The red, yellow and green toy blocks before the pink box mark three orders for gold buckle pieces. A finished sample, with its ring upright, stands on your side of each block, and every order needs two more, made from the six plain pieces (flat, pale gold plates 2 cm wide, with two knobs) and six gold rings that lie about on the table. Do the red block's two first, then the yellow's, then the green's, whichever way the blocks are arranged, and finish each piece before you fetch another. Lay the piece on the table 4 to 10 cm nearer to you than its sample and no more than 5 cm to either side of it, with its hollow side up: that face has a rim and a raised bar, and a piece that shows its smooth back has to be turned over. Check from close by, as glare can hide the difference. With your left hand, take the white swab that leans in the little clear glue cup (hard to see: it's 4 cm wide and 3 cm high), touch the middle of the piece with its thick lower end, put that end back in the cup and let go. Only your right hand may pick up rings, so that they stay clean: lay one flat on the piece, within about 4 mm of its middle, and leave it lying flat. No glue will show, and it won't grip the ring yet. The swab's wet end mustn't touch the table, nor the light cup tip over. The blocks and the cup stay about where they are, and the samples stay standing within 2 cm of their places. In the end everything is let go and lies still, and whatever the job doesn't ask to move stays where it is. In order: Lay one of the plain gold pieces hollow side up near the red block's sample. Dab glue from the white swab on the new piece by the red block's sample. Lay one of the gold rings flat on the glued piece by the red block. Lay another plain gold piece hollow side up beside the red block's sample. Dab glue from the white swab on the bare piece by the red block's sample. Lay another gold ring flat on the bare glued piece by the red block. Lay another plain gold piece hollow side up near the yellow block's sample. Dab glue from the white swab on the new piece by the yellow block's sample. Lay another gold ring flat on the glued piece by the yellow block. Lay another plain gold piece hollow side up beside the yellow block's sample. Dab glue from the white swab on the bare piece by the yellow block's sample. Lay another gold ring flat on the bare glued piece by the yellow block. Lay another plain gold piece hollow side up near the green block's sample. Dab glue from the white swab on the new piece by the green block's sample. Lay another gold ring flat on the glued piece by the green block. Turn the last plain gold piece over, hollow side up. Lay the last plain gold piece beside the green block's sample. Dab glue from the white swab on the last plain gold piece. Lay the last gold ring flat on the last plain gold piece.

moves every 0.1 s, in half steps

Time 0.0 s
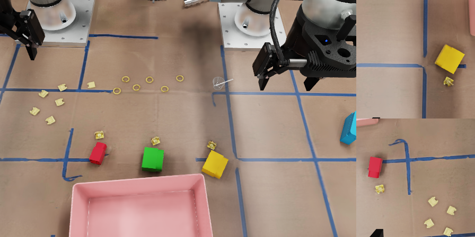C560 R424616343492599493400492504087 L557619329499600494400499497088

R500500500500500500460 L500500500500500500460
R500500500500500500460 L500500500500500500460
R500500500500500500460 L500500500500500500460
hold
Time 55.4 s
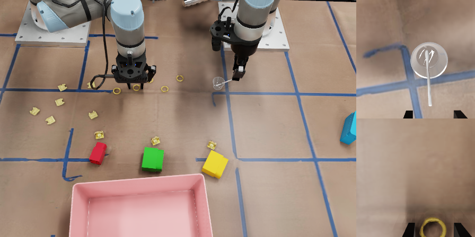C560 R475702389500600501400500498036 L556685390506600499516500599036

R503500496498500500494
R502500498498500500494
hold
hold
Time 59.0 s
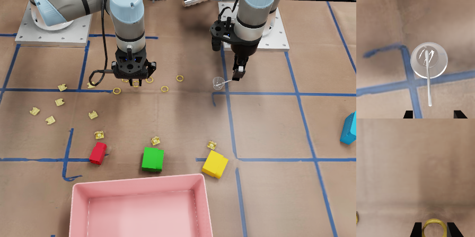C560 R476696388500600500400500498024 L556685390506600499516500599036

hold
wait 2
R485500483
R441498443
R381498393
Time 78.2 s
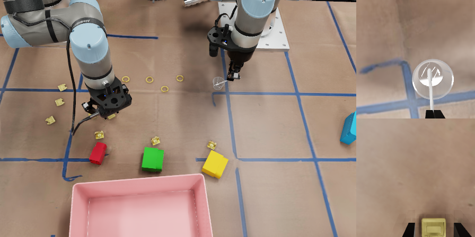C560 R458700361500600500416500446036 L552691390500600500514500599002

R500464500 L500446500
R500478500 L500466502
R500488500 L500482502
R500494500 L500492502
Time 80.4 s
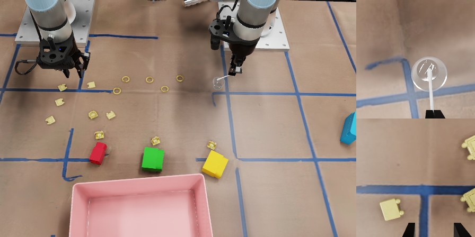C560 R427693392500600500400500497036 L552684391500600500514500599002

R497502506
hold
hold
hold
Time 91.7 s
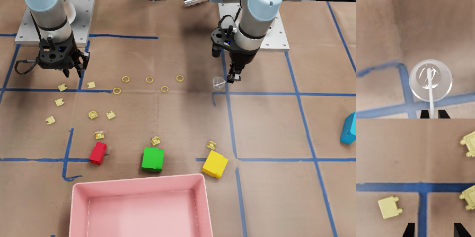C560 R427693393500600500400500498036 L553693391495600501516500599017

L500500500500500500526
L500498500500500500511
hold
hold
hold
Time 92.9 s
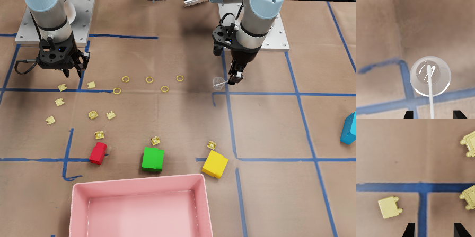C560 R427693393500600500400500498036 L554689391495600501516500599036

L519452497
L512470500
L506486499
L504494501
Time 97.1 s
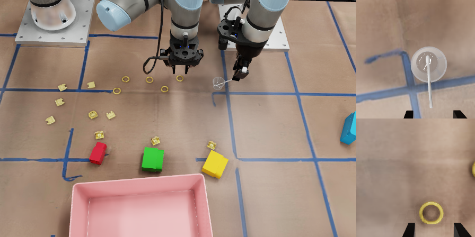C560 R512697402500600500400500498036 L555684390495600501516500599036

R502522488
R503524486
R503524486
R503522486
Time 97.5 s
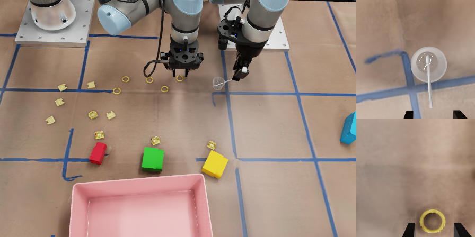C560 R512699401500600501400500498036 L555684390495600501516500599036

R502520488
R502514490
R501510492
R501504496498500500494
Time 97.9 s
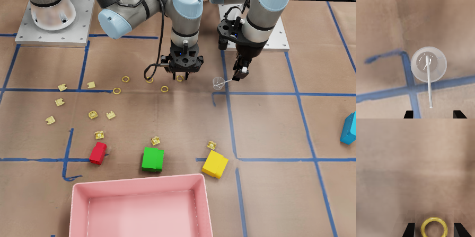C560 R512701400500600500400500498036 L555684390495600501516500599036

R501502496498500500494
R500500498500500500494
hold
hold
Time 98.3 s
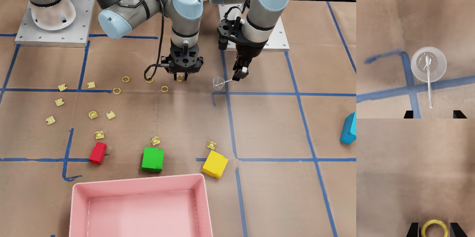C560 R512702399500600500400500498029 L555684390495600501516500599036

hold
hold
hold
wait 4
R500500500498500500485
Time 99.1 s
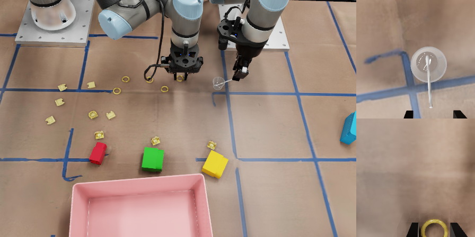C560 R512702399500600501400500498029 L555684390495600501516500599036

R500500500498500500485
R500500500498500500485
hold
R498500502500500500491
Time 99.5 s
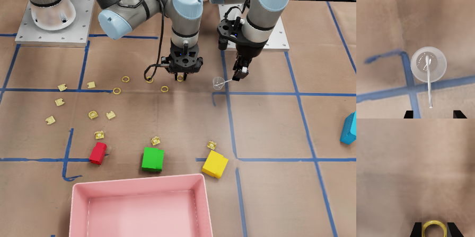C560 R512702399500600500400500498024 L555684390495600501516500599036

R500500502500500500491
R500500500500500500491
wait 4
R500478500
R500456500
R500456500
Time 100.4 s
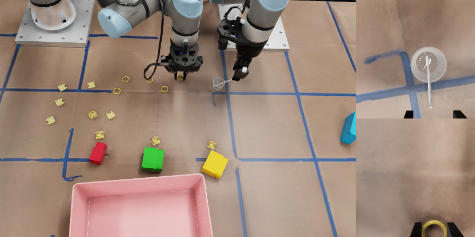C560 R512700399500600500400500498024 L555684390495600501516500599036

R500464498
R500476498
R502488498
R502492498
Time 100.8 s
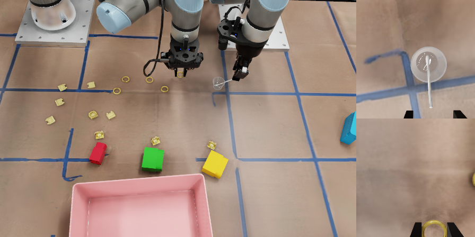C560 R512697399500600500400500498024 L555684390495600501516500599036

R502496498
hold
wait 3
R486500485
R450500450
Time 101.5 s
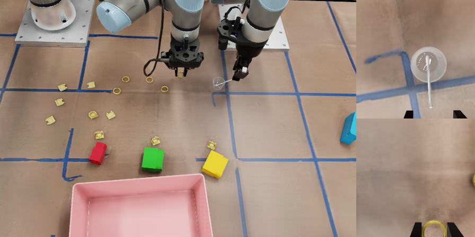C560 R512696399500600500400500498024 L555684390495600501516500599036

R396500402
R333500358
R278500332
R311500364
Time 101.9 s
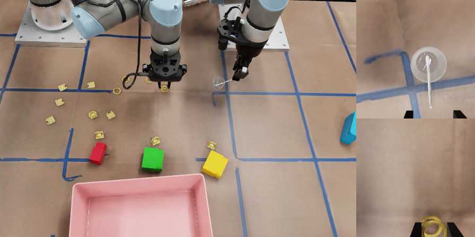C560 R495696384500600500400500498024 L555684390495600501516500599036

R289502372
R282502389
R286504404
R318504428
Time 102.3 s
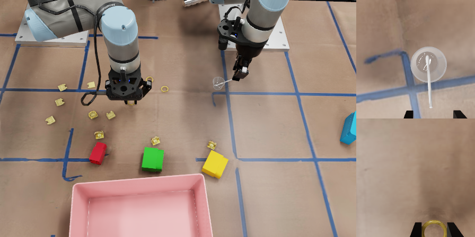C560 R470696369500600500400500498024 L555684390495600501516500599036

R372502454
R421502476
R457502488
R478502496
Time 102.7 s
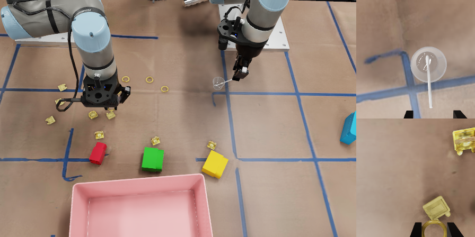C560 R458696365500600500400500498024 L555684390495600501516500599036

R490502498
R496502501
hold
hold
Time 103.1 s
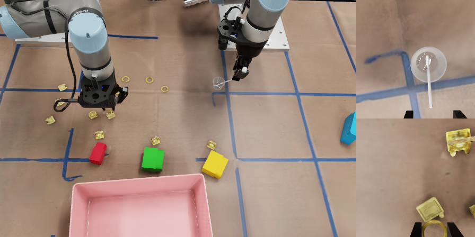C560 R457696365500600500400500498024 L555684390495600501516500599036

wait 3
R503508492
R503514486
R502522480
R502524476
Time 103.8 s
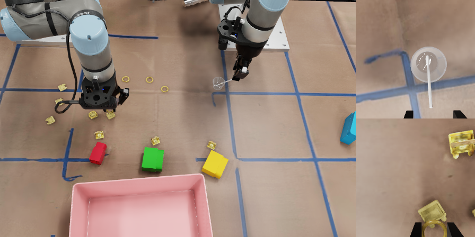C560 R457697364500600500400500498024 L555684390495600501516500599036

R500524478
R499518482
R498512487
R497508491
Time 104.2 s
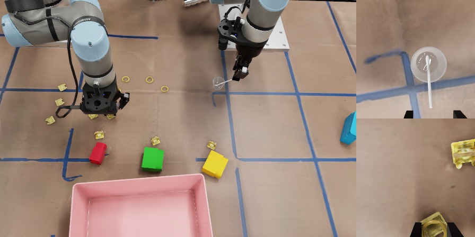C560 R458700362500600500400500498024 L555684390495600501516500599036

R499504496
R499502496500500500514
R498502498500500500512
R498500498500500500512
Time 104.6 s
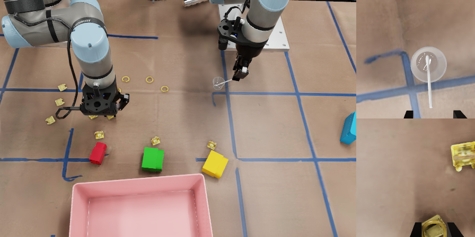C560 R457700361500600500400500498025 L555684390495600501516500599036

R498500500500500500512
R500500500500500500509
hold
hold
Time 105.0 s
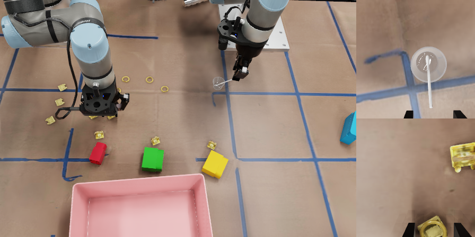C560 R457700361500600500400500498036 L555684390495600501516500599036

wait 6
R500470512
R500440524
R500440524
R498452520
R497470514
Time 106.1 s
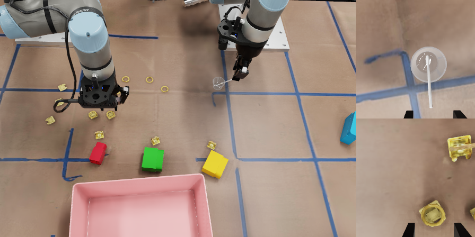C560 R458694363500600500400500498036 L555684390495600501516500599036

R499486508
R499492504
R499496504
hold
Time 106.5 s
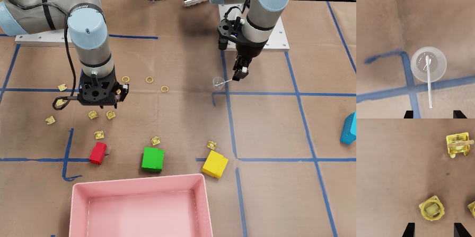C560 R457693364500600500400500498036 L555684390495600501516500599036

hold
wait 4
R489502494500508500500
R456506484500528500500
R412510470500558500500
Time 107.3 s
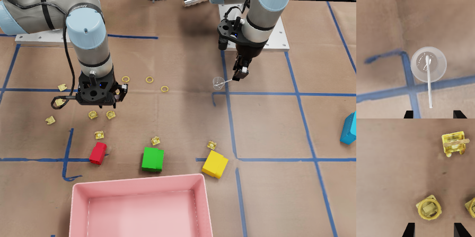C560 R456693364500600500400500502036 L555684390495600501516500599036

R363514459500590500500
R323516456500616500500
R298516461500630500500
R294516471500634500500
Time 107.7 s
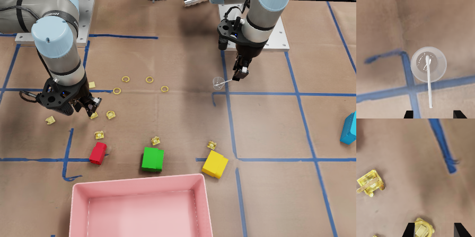C560 R437695359500600500410500544036 L555684390495600501516500599036

R312516484500622500500
R351512491500598500500
R401508498500566500500
R441504499500538500500
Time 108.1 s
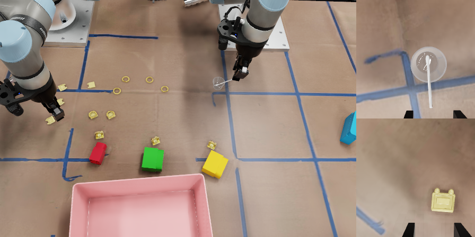C560 R419696357500600500435499576036 L555684390495600501516500599036

R469502501498520500500
R484500499498510500500
R492500499
R496500497
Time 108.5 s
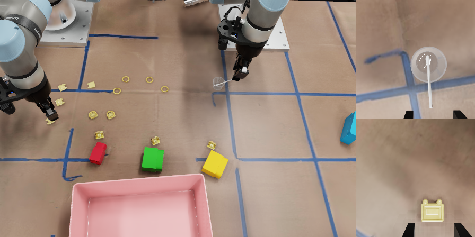C560 R415696358500600500441500581036 L555684390495600501516500599036

hold
hold
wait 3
R496510497
R493520495
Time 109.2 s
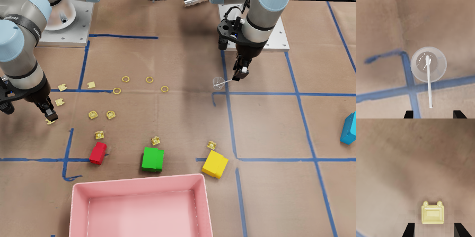C560 R415697357500600499442500581036 L555684390495600501516500599036

R487532492
R484538489
R487532492
R491522494
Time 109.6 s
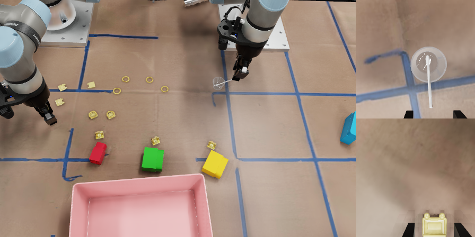C560 R413700356500600499442500581036 L555684390495600501516500599036

R494514497502500500494
R498508500502500500494
R498504502502500500494
hold
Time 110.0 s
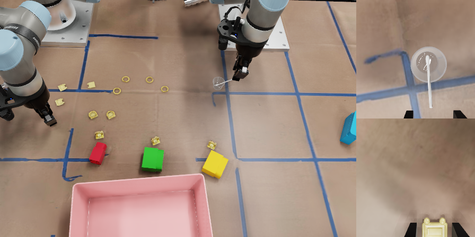C560 R413701356500600500442500581031 L555684390495600501516500599036

hold
hold
hold
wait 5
R502500498498500500482
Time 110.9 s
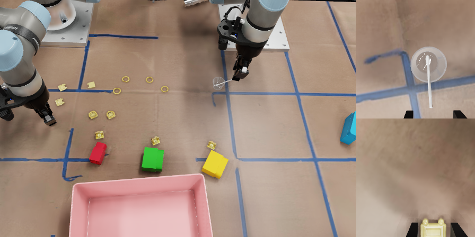C560 R413702356500600501442499581030 L555684390495600501516500599036

R502500498498500500482
R502500498498500500482
hold
R500500500500500500491
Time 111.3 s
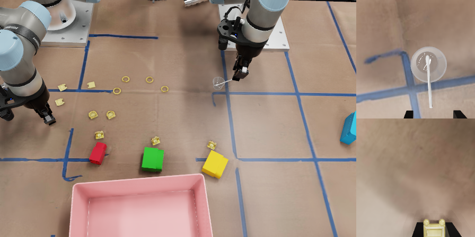C560 R413702356500600500442500581021 L555684390495600501516500599036

R500500500500500500491
R500500502500500500491
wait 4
R500460500
R500420500
R500382498
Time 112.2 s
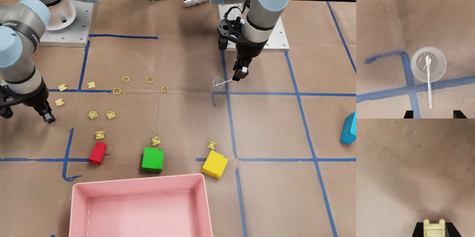C560 R413698356500600500442500581021 L555684390495600501516500599036

R499356496
R500382498
R500416498
R500450500
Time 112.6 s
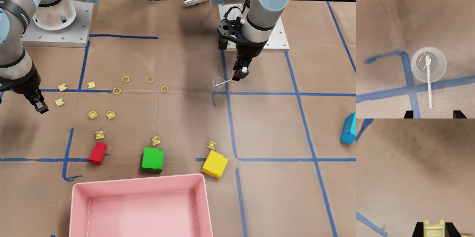C560 R413684356500600500442500581021 L555684390495600501516500599036

R500474500
R500488498
R500494498
hold
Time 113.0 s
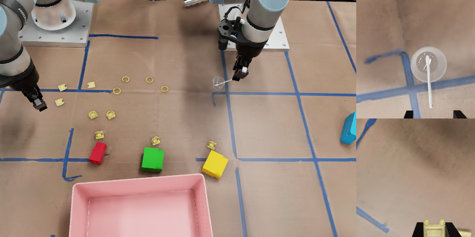C560 R413682356500600500442500581021 L555684390495600501516500599036

hold
hold
R510500492500496500490
R541500473500486500490
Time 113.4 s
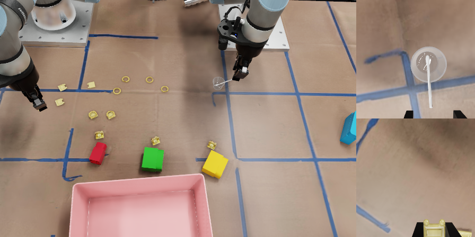C560 R413681355500600499441500581021 L556684390495600501516500599036

R591502447502470500490
R654506422502452498490
R726512407502434498490
R694512426502444500490
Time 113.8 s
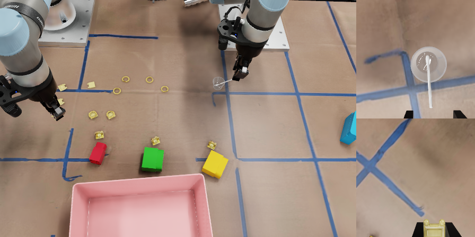C560 R429681347500600500428500570021 L556684390495600501516500599036

R750522432500434500490
R802534451500426500490
R752532466500438500490
R801544490500430500490
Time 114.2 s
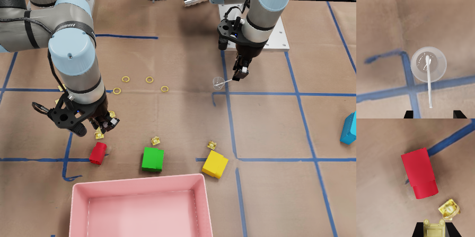C560 R460684339500600500412500547021 L556684390495600501516500599036

R725536502502448500490
R769548529502440500490
R702538529502454500490
R742550554500446500490
